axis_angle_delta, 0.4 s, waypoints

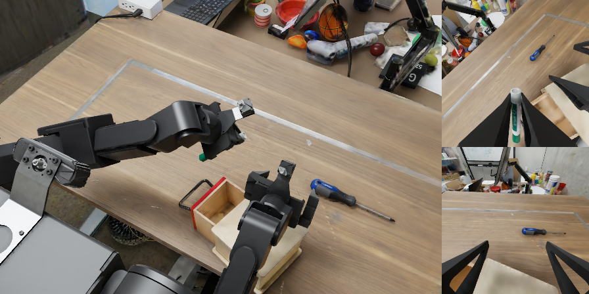R 441 -216 171, 91 2 -41, 3 -100 1, 99. L 463 -80 223, 60 -37 -71, -69 -69 -23, 16. Camera -84 -342 988, 53 29 -80, 49 -87 0

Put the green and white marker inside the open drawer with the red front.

right position: 0.0 -0.2 0.0
left position: -3.7 -1.3 0.6; rotation: -0.92 -0.23 0.31 17.1; gripper: 1.0
